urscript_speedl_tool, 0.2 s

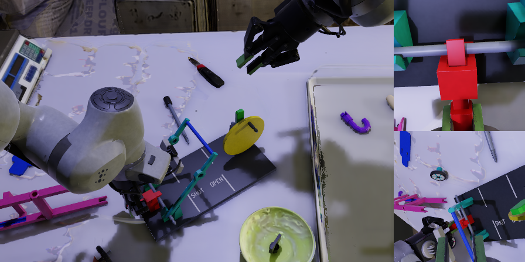R 52 567 627, -71 70 -3, 71 71 -1, 23. L -218 792 428, -11 99 -4, 50 3 -87, 18. Camera 846, -7 78 63, 100 9 0

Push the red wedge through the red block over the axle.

speedl(in_tool([0.000, 0.000, 0.000, 0.00, 0.00, 0.00]), a=5) # right
rq_move(186) # right
speedl(in_tool([0.000, 0.000, 0.000, 0.00, -0.01, 0.01]), a=5) # left
rq_move(254) # left
